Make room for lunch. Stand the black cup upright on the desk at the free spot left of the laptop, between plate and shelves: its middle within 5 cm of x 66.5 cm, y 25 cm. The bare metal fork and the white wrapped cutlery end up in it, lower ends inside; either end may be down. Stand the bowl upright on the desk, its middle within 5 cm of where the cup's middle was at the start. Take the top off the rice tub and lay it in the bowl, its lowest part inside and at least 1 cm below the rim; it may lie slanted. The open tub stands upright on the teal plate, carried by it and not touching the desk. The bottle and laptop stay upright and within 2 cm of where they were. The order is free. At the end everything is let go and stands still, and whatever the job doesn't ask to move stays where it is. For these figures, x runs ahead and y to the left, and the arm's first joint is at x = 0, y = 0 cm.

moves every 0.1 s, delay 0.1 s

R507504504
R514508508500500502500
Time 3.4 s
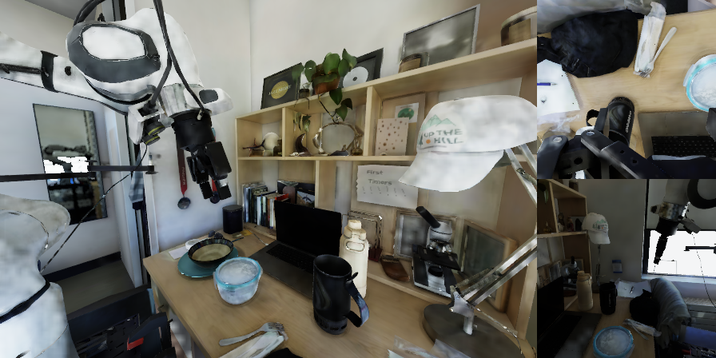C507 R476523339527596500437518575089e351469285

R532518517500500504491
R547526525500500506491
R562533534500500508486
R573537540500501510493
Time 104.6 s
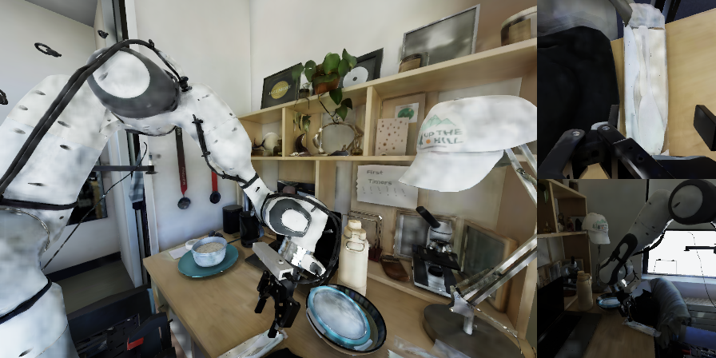C507 R497609348456586474449500586071e440471341

R501534500
R502526501
R503521502
R503516502
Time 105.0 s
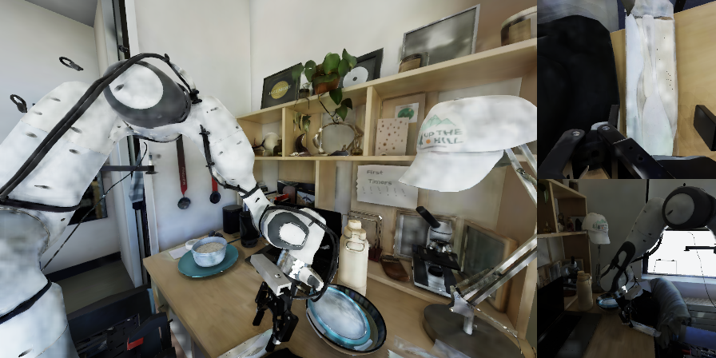C507 R496617347456585473448501586071e443475343

R504513503
R504511503
R504511503
R504510503
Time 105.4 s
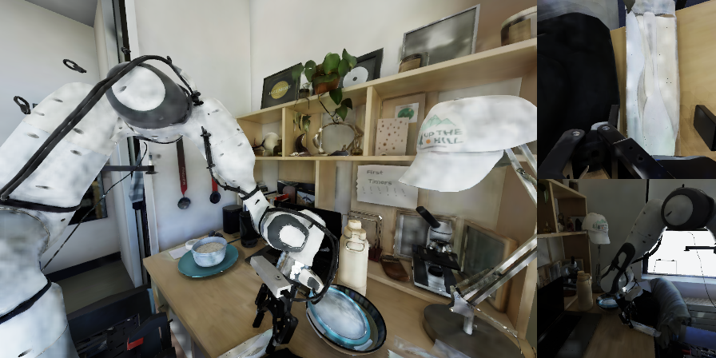C507 R496617347456585473448501586071e444475343

R504510503
R502509503
R501508502
R501507501
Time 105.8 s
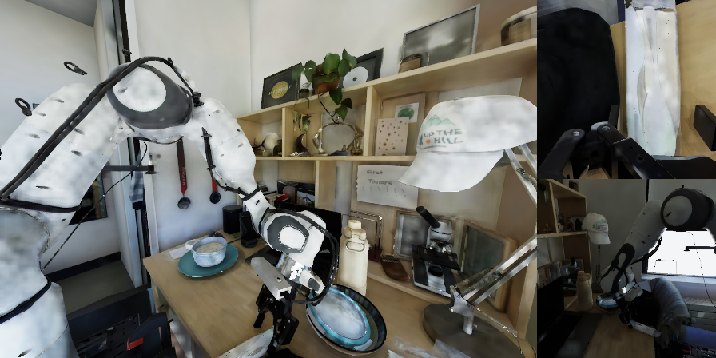C507 R497618347457586474449501586071e444476343

R500506500
R500506500
R500505499
R500505499
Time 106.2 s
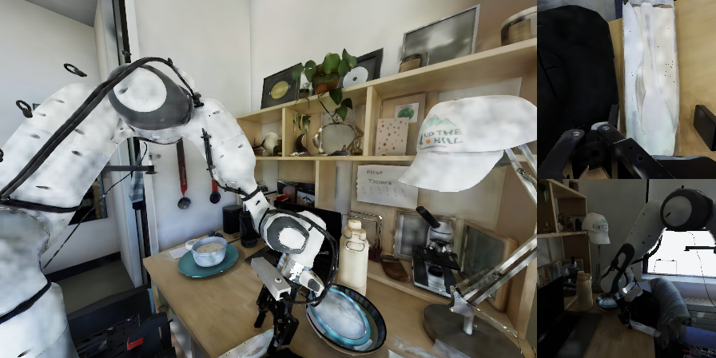C507 R497619348457587475450500587071e444476344

R500505499
R500505499
R500505499
R500505499
R500505499
R500505499
R500504499
R500505499500498500460
R500504499500498500460
R499505498500499500460
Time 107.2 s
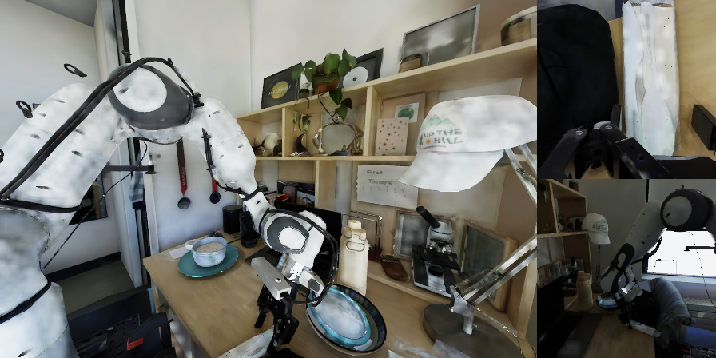C507 R498619348457587475450500587063e444476344

R498504498500499501460
R498504498500499501460
R498504498500499501460
R498504498
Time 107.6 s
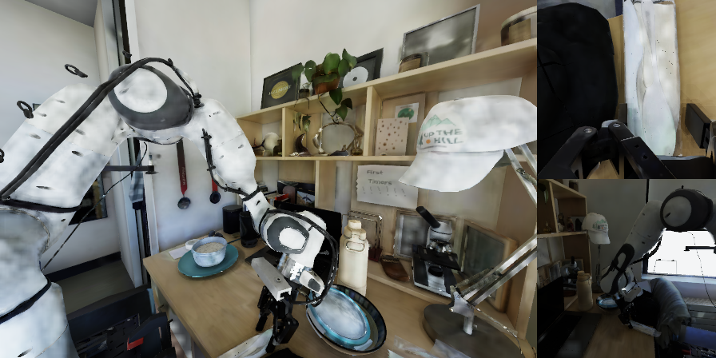C507 R498619348457587475450500587057e444475343

R498504498
R497504498
R497504498
R498504498
R498504498
R497504498
R498504498
R498503498
R498504498
R497504498
R498504498
R497504498
R498504498
R498504498
R498504498
R498504498
R497495498
R498487498
R497467499
R497447501501498500490
R495428515503496498490
R492415527505494496490
R487416544508491493490
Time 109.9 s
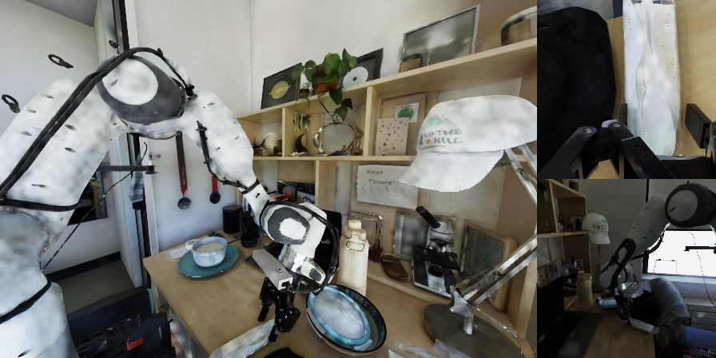C507 R500611351460589477450499586057e440472342

R482422554510490490490
R478429559511489489490
R477435561512490488490
R480439562513491487490
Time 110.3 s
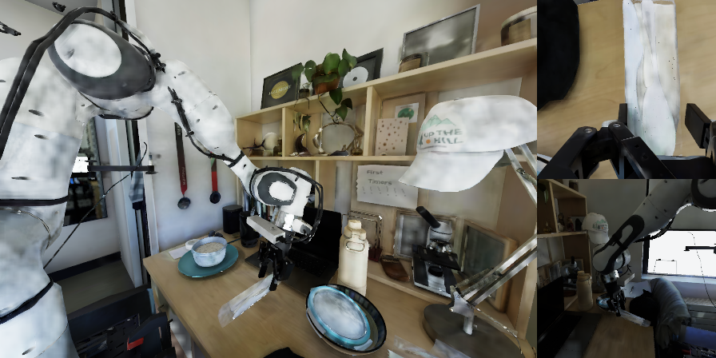C507 R499591370471594484441495580057e428462337

R481441562514491487490
R482442562514491487490
R483442562514491487490
R483443562514491487490
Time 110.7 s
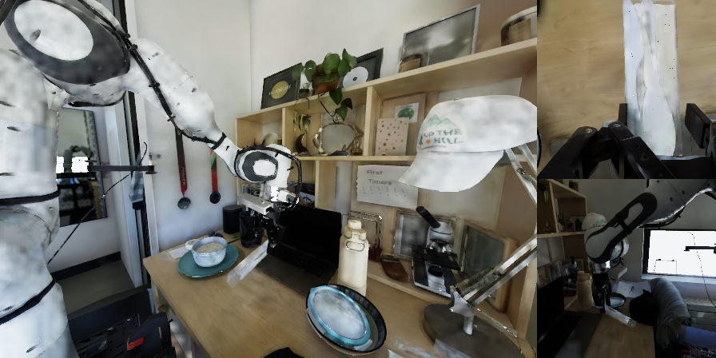C507 R497576392486599497432493573057e417457334

R484443562514491487490
R484444561514491487490
R485443561513491487490
R486443562513491487490
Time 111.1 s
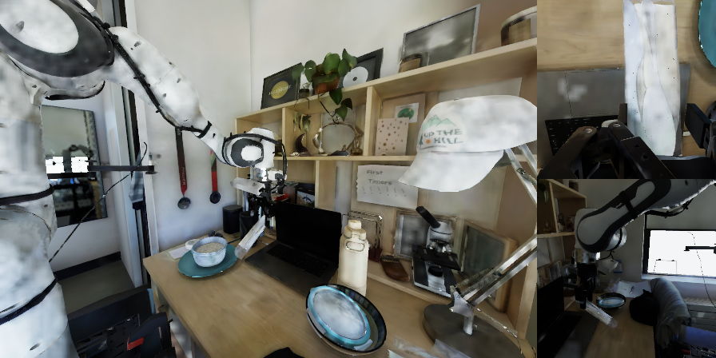C507 R494562413500599511424492565057e411455331

R487442564513491487490
R488442565514491487490
R489443565514491487490
R490446561513491488490
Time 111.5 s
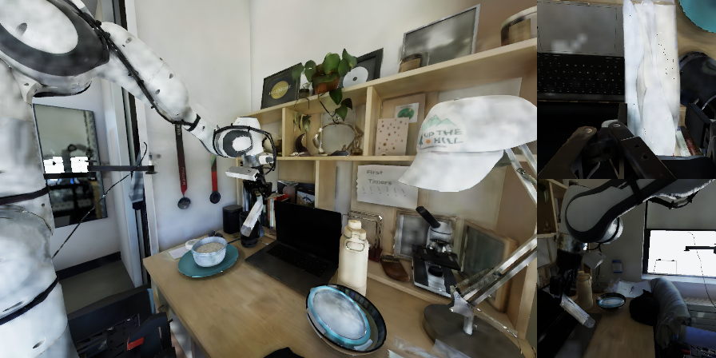C507 R492547434512596527417495556057e407454331

R491449557511492489490
R492457548509493491490
R495463541507493492490
R497473530505495494490
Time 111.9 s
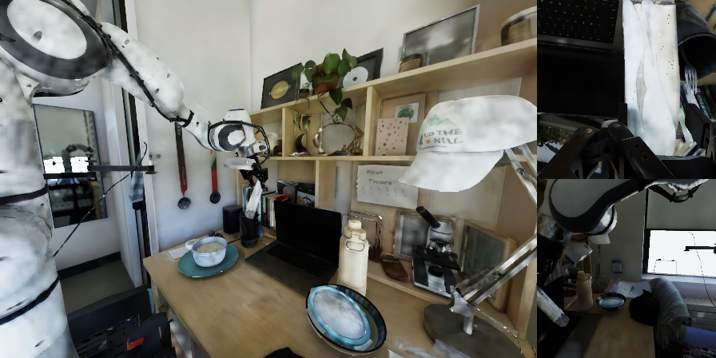C507 R489534452520589540413497549057e406454332

R499480522503496495490
R500487513501497496490
R500490507500497497490
R499491503499497498490
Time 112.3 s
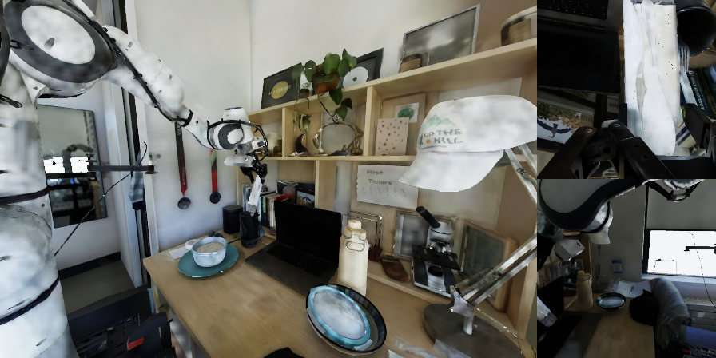C507 R489530458523586545412498547057e406454334

R499492501498497498490
R498491501498497498490
R498492501498497498490
R498493500498498499490
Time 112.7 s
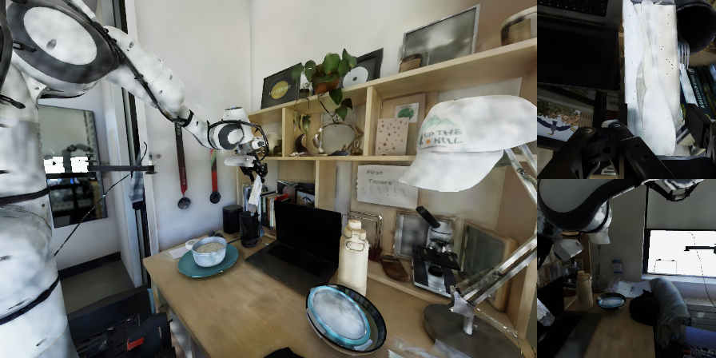C507 R489529459523586545412499547057e406454334

R499496498
R499499496
R499500496
R500500496
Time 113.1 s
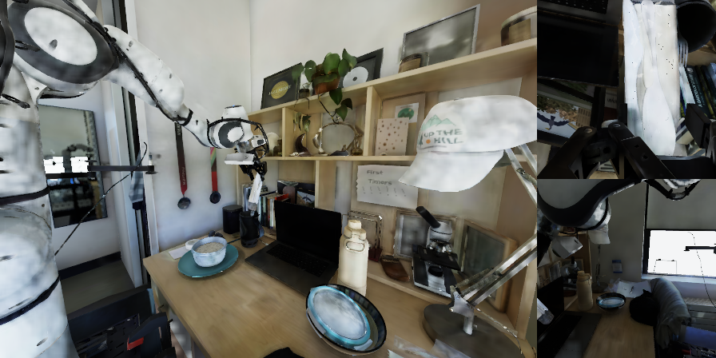C507 R488528459523586545411500545057e406454334

R500500497
R500500498
hold
hold
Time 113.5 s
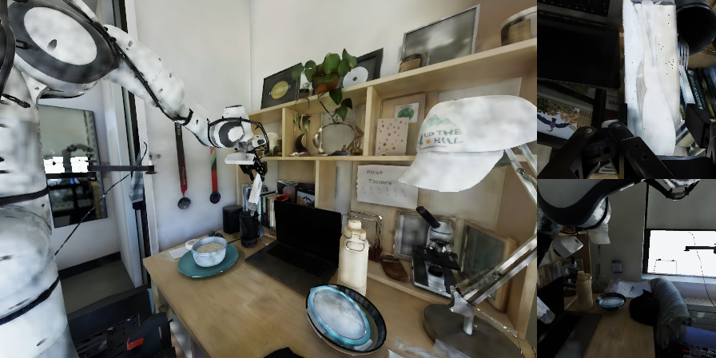C507 R489528459523587544411500545057e406454334

hold
R496499505502500499490
R492498511505500498490
R485496526510500495490
R479495538514501493490
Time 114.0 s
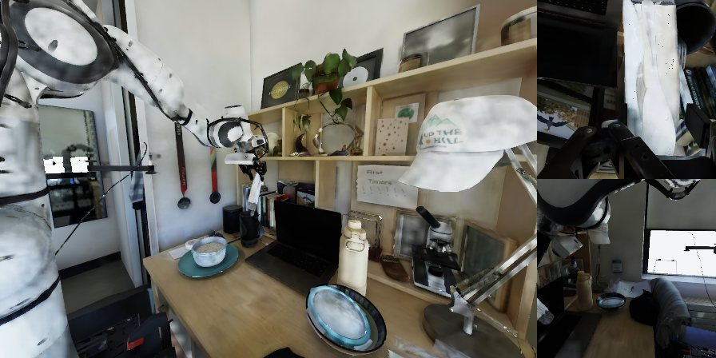C507 R487527460523586546410501545057e406454335

R473498545517502492490
R471500548519502492490
R475508541517502493490
R481515533514502495490
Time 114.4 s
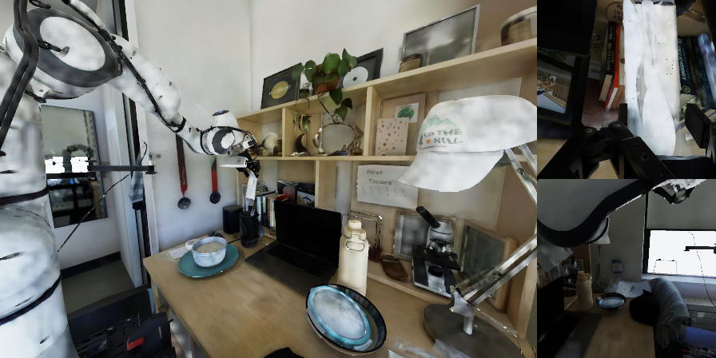C507 R480525473530576558410502544057e405455337

R489524521510502497490
R495530512507502499490
R499534506505502500490
R501535502505502500490
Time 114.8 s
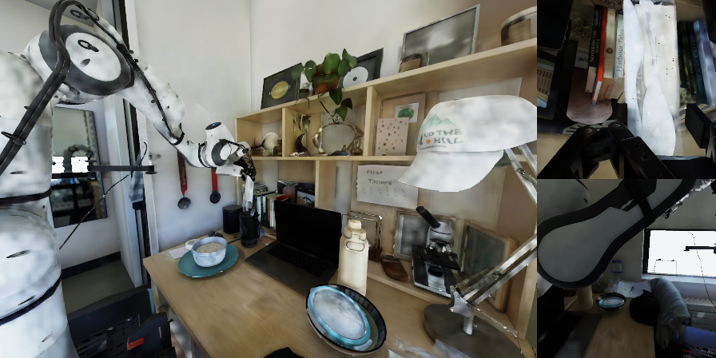C507 R476532480533571563410502544057e407456341

R500541501504502500490
R499548501504502501490
R498555502504502501490
R498560502504501501490
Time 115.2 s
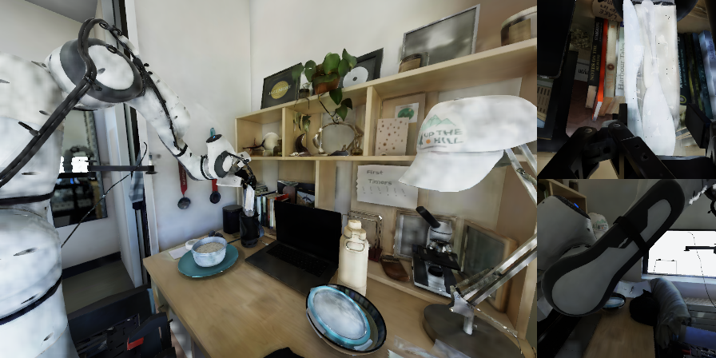C507 R477544480534570563411503545057e410459346

R498558503504501501490
R498554503504501501490
R498544503504501501490
R498535502504501501490
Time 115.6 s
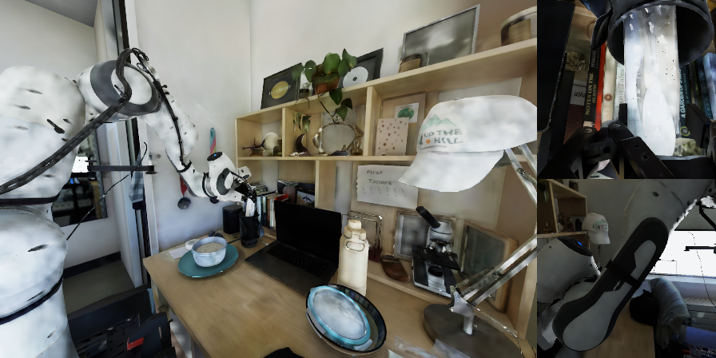C507 R476562480533570563410503544057e412464355

R499526502504502501490
R499519501504502501490
R499510501505502501490
R499504502505502501490
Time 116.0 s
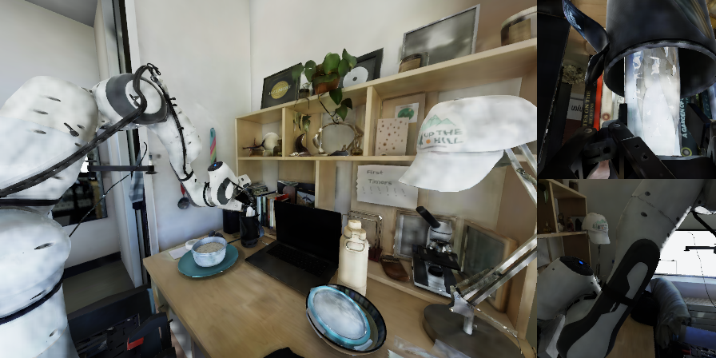C507 R476570480533570563410503544057e414467360

R500501501504502501490
R500500501504502502490
R499499501504502502517
R499499501504502502517
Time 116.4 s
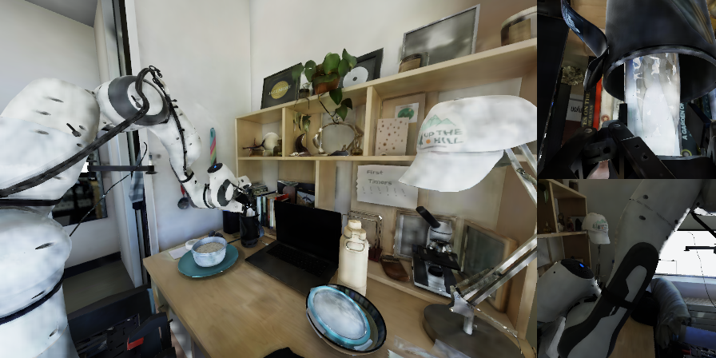C507 R476571480533570563410503544057e414468361

R499500500503502501517
R499502499502501501511
R499502499
R499501498
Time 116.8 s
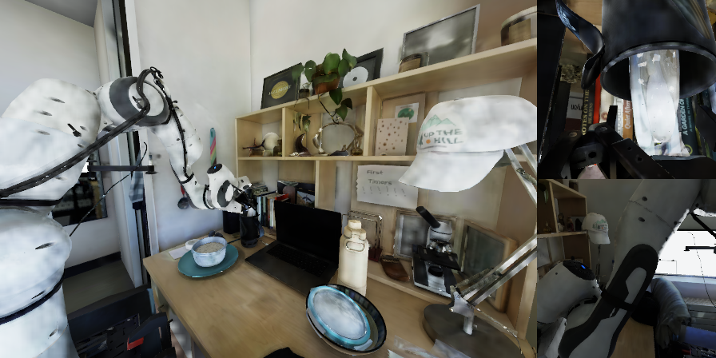C507 R476571481534568565411501545074e414468361

R500500499
hold
hold
hold
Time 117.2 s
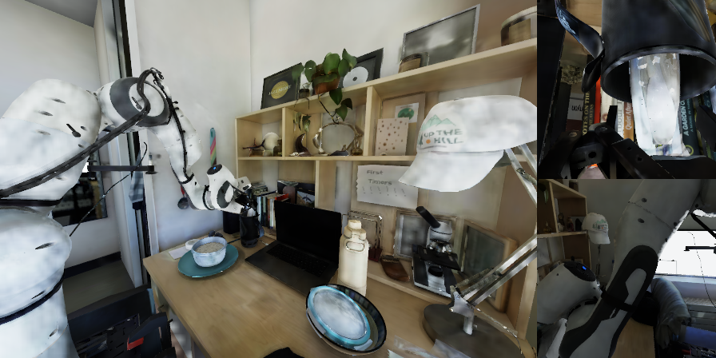C507 R476571480534568565411500546074e414468361

hold
hold
R497493493
R493486486
R485471471497500501500
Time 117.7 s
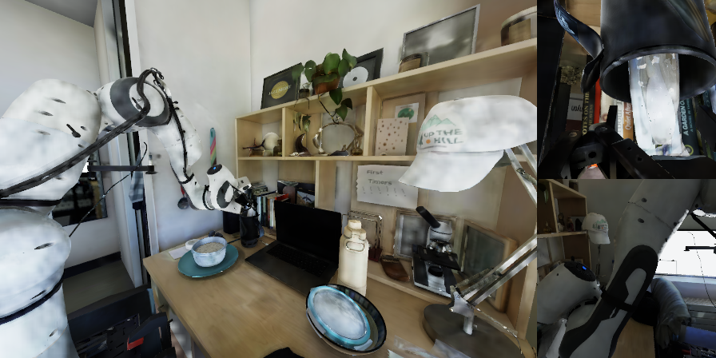C507 R476571480534568565411500546074e414468360

R478458457495500502500
R472451445487500506500
R467450437479499510500
R469454440477498510500
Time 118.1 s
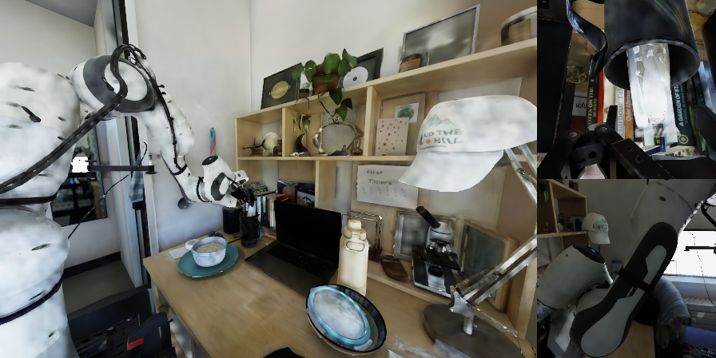C507 R472562472532573561412499547074e410461350

R473460445478498509500
R479474457483498507500
R486486468487499505500
R492496480492499503500
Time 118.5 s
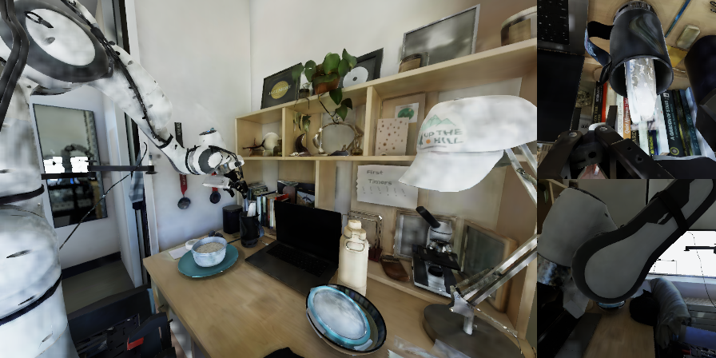C507 R464549459524585547411500546074e402453333

R497500488495499502500
R499502492496499501500
R500501493497499501500
R500500494497499501500
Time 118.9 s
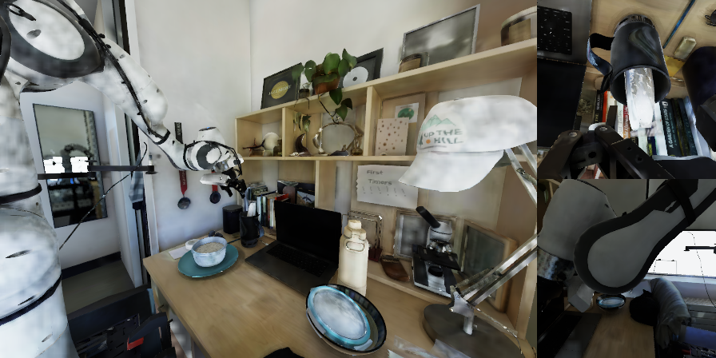C507 R463549457523587544411500546074e400453331

R500499494
R500498495
R500497497
R500497499
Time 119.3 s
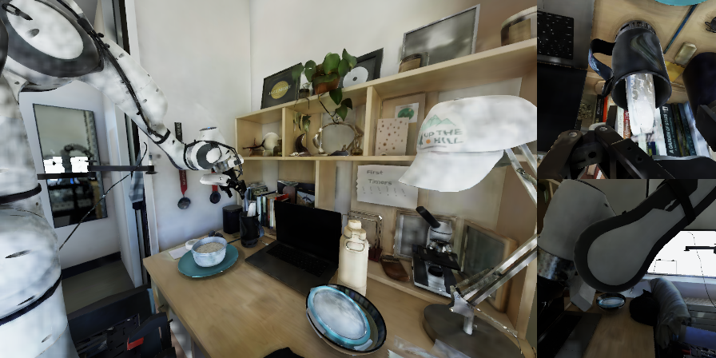C507 R463550455522588542411500545074e400453330

R500497500
R501499501
hold
hold
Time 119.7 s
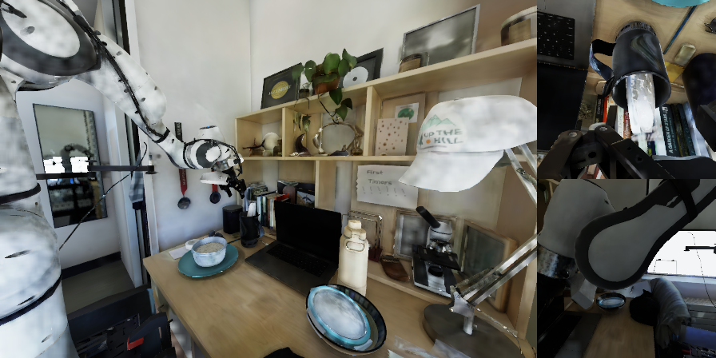C507 R463549455521588542411500545074e400452330

hold
hold
hold
hold
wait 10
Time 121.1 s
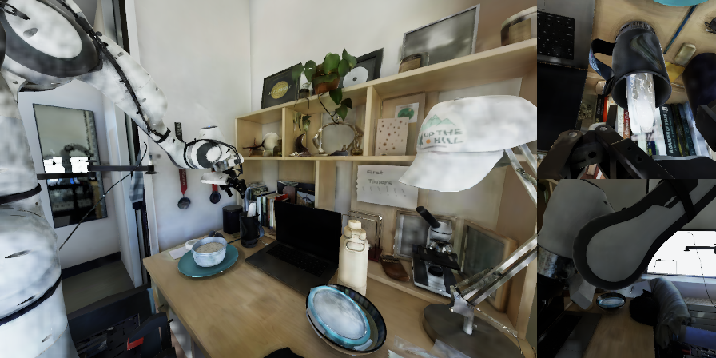C507 R463549455521588541411500545074e400453330

hold
hold
hold
hold
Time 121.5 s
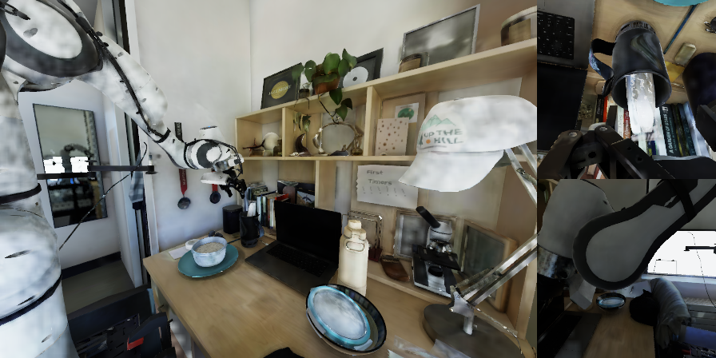C507 R463549455521588541411500545074e400453330

done
